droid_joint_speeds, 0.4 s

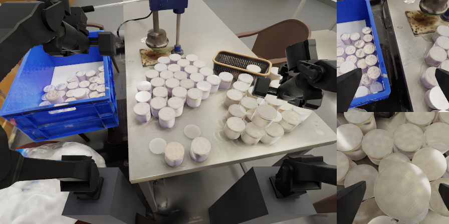R joints 3 61 45 -42 14 21, 268 -328 129, 52 -21 -83, -37 -93 0, 86. L joints 0 71 73 -44 -1 0, 353 301 270, 75 1 -67, 1 -100 -1, 86. Camera -139 55 552, 63 0 -77, 0 -100 -1

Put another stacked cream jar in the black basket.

[0.00, 0.01, -0.10, 0.11, 0.00, 0.00, 0.01, 0.00, 0.00, 0.00, 0.00, 0.00, 0.00, 0.00]
